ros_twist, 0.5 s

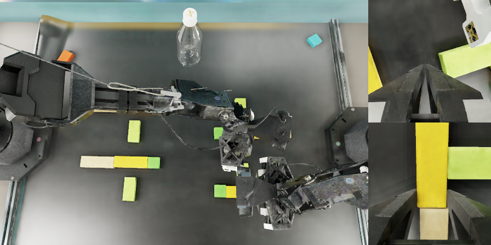R -118 -174 19, 0 26 -97, 100 1 0, 27. L -24 -145 24, -30 -37 -88, -94 25 22, 0. Camera -134 0 704, 27 1 -96, 2 -100 -1

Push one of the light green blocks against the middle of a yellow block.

right_twist: {linear: {x: 0.000, y: 0.000, z: 0.000}, angular: {x: 0.00, y: 0.00, z: 0.00}}
right_gripper: {position: 0.019}
left_twist: {linear: {x: 0.000, y: 0.000, z: 0.000}, angular: {x: -0.01, y: 0.00, z: 0.00}}
left_gripper: {position: 0.000}
